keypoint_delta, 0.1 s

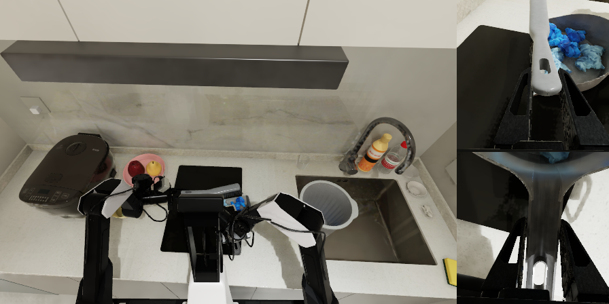R 17 907 318, -5 97 26, 98 0 19, 26. L -178 859 478, 96 19 22, 23 -1 -97, 21. Camera 989, 0 77 63, 100 0 0

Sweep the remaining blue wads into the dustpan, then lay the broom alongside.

R500500500526500505474500495 L500493502495499521505499479
